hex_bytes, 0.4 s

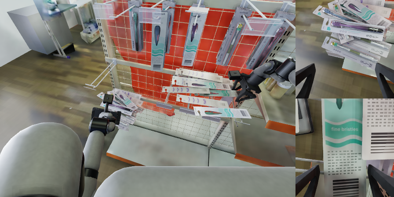R 429 497 504, -30 95 6, 16 -2 99, 69. L -209 612 477, -11 66 75, 98 21 -4, 89. Base. Camera 1305, 0 72 69, 100 0 0

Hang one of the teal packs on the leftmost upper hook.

80F8157E57F38077FD37E80080080080080080001F800800800
